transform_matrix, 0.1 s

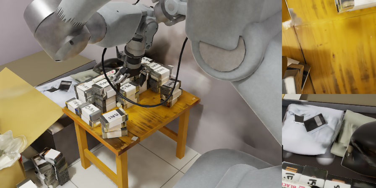R 542 -196 256, 81 14 -57, 16 -99 -2, 100. L 360 -46 119, 19 -3 -98, -22 -98 -1, 100. Camera -244 595 679, 54 -64 -55, -76 -65 0
right matrix: 0.561 0.156 0.813 0.542 0.072 -0.988 0.139 -0.196 0.825 -0.019 -0.565 0.256; gripper: 0.100
left matrix: 0.956 -0.222 0.191 0.360 -0.220 -0.975 -0.034 -0.046 0.193 -0.010 -0.981 0.119; gripper: 0.100

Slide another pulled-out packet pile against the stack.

left matrix: 0.940 -0.290 0.181 0.344 -0.285 -0.957 -0.051 -0.015 0.188 -0.003 -0.982 0.125
